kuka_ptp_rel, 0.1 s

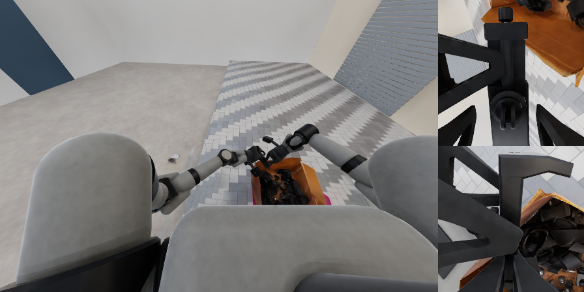R joints -16 52 -22 -112 28 69 -46, 464 -202 423, 3 47 -88, 61 -71 -36, 6. L joints -17 14 -49 -88 -91 -21 -12, 497 -172 438, 39 -80 -45, 11 53 -84, 55. Torso joints 240. Base. Camera 64 59 964, 69 -1 -72, 0 -100 0

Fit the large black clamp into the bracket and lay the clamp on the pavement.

R: GRIP(0.0)
L: PTP_REL {A1 0.00, A2 1.07, A3 -0.06, A4 -1.83, A5 0.44, A6 -0.01, A7 0.00}
L: GRIP(56.2)
